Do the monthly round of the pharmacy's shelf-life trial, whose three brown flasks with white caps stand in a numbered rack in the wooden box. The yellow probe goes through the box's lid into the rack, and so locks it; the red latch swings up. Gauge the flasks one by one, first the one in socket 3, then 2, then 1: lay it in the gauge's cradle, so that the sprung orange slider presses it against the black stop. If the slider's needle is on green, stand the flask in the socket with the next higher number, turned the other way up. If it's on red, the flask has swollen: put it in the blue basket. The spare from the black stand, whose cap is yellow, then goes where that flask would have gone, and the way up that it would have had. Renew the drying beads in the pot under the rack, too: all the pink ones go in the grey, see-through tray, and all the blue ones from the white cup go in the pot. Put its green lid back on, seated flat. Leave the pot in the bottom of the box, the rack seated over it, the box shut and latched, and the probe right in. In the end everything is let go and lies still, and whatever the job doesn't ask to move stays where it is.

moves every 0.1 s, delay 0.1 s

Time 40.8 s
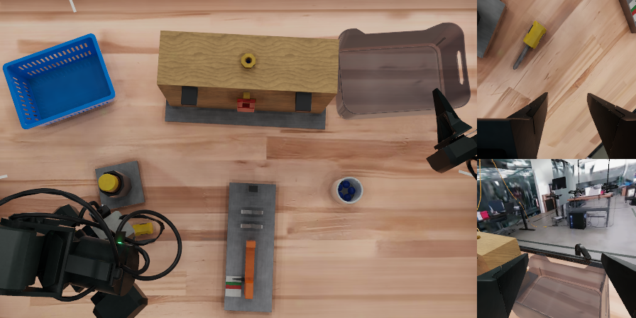C584 R577673298453510588588514546080 L455699228523594477568467435043

L498499496499494497500
L499499496499496497500
L499498496499496497500
L498498495499495496500
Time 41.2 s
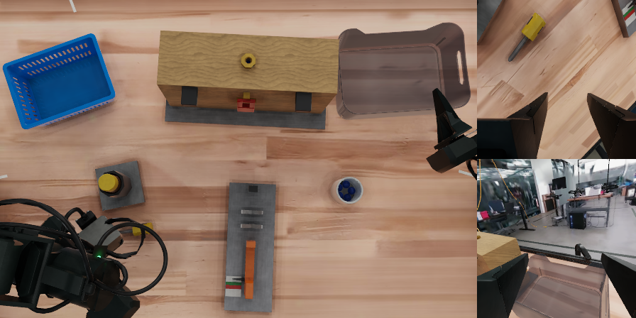C584 R577673298453510588588514546080 L455698225530593478571463440043

L498497496499495496500
L497498496499496497500
L498498496499495497500
L498499497499497498500
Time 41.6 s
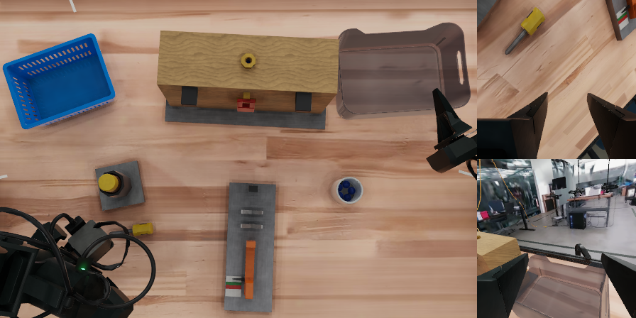C584 R577673298453510588588514546080 L454698224535591479573459445043

hold
hold
hold
hold
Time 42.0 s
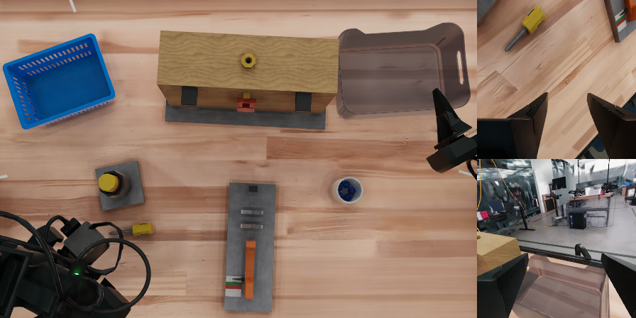C584 R577673298453510588588514546080 L454698224537591480573458446043

R486487498495505498500
R471475497491509496500
R464466496489512496500
R465469497489513495500
R465468496489512494464
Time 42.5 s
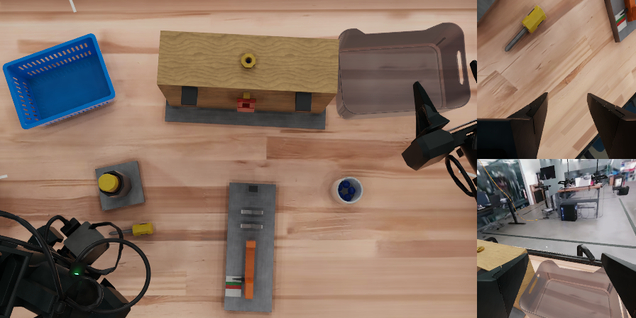C584 R565663296467526591594511532080 L454698224537591479573458446043

R466468496489512495464
R480480497494507498476
R494494499498502499494
hold
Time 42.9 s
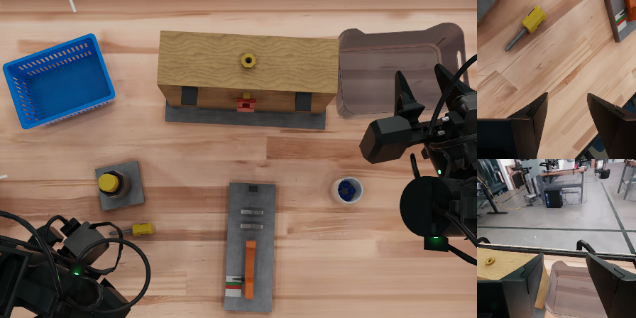C584 R556655295478535591598509520045 L454698224537591479573458446043

hold
hold
hold
R498499500
R492498499499501500500
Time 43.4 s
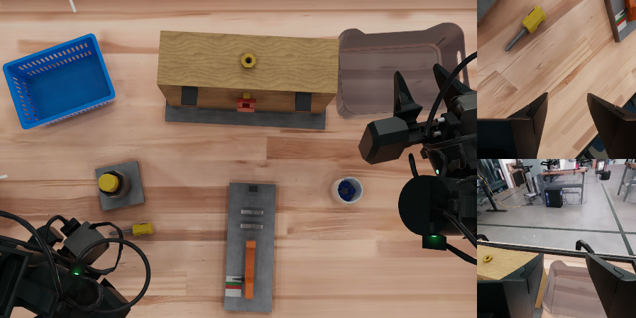C584 R556655295478535591597509521045 L454698224537591479573458446043

R485498499498501500500
R478498499497501499500
R470499498496502498500
R464502498495502498500
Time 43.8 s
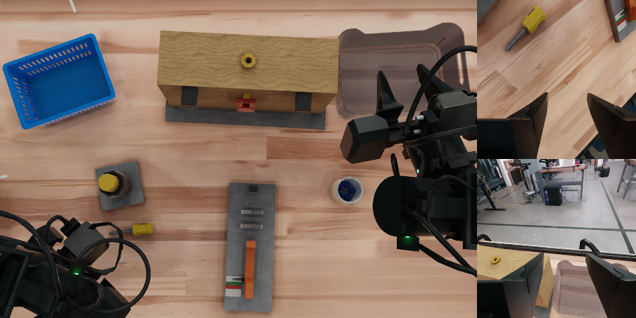C584 R547654295480539590598508518045 L454698224537591479573458446043

R460505497494503499500
R457509496494504498500
R456515496494505497500
R455520495494505498500
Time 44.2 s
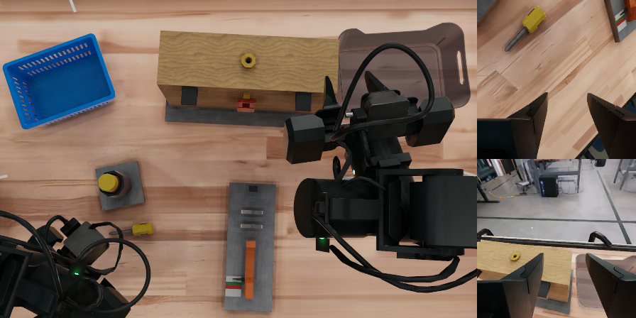C584 R530658293486546588599507512045 L454698224537591479573458446043

R457525495495505497500
R460529494495505497500
R464532494495506497500
R469534494496506497500
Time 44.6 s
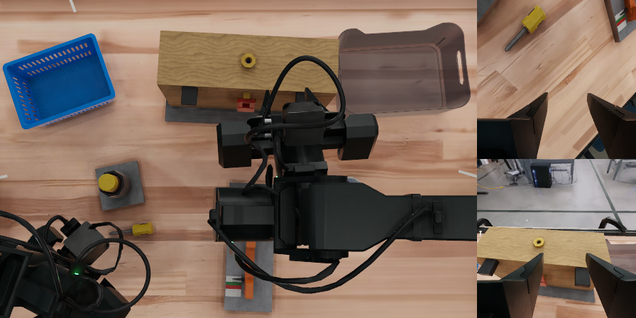C584 R514669290495553585600503504045 L454698224537591479573458446043

R476533495497506497500
R481531495498505498500
R486526496498504498500
R490520497498503499500
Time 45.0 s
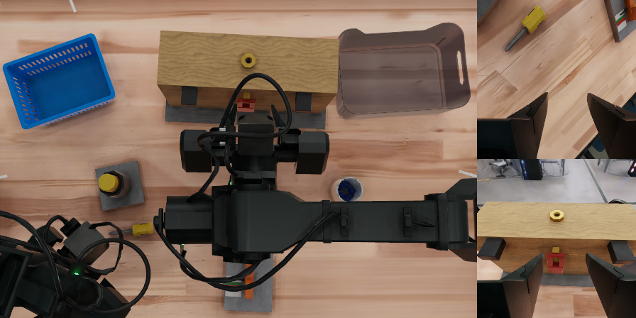C584 R506682288503555583600500497045 L454698224537591479573458446043

R495513499
R498506499
R500501500
hold
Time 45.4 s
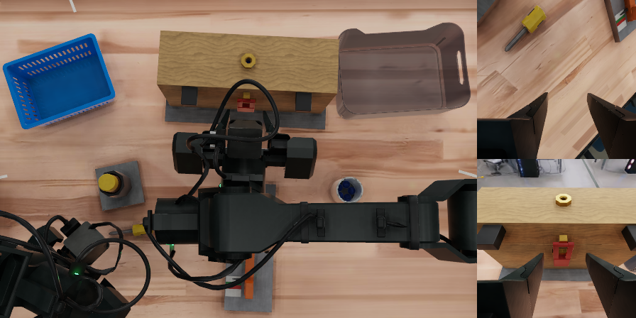C584 R505685288504556583600500495045 L454698224537591479573458446043

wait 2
R499512500
R498534500
R500540500
R500524500
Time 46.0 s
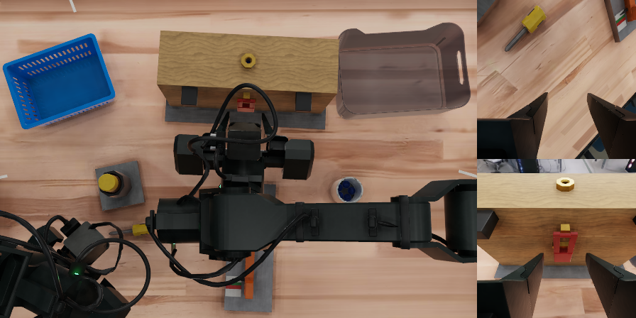C584 R505695288504556583600500495045 L454698224537591479573458446043

R500506500
hold
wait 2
R500502502
R500504504500501499500
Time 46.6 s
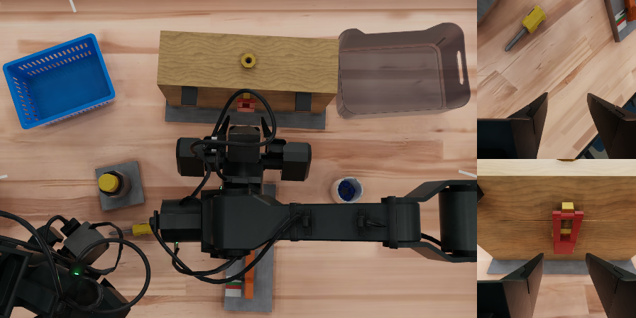C584 R505697288504556583600500495045 L454698224537591479573458446043

R500504505
R501504505
R501504504
R500503504
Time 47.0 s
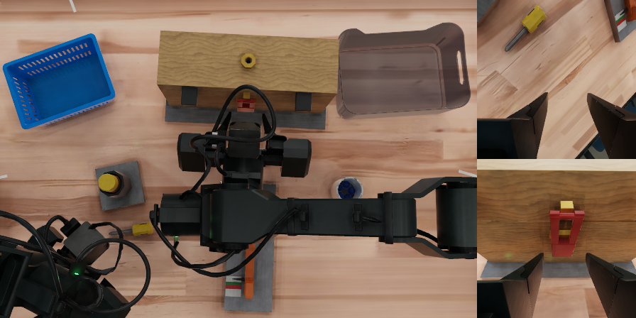C584 R505698290506556582600499494045 L454698224537591479573458446043

R500503503
R500502504
R500502504501500500500
R500501503
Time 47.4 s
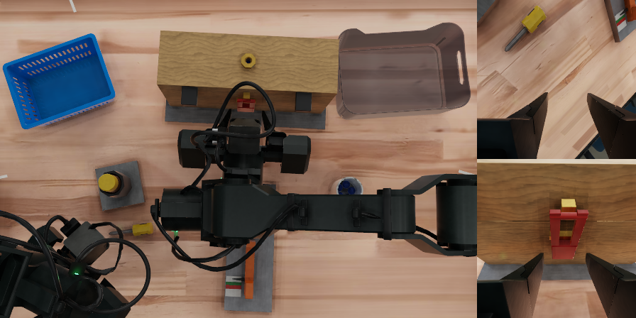C584 R505699291506556583600499494045 L454698224537591479573458446043

R500502502
R500502502
R501503503
R500502503
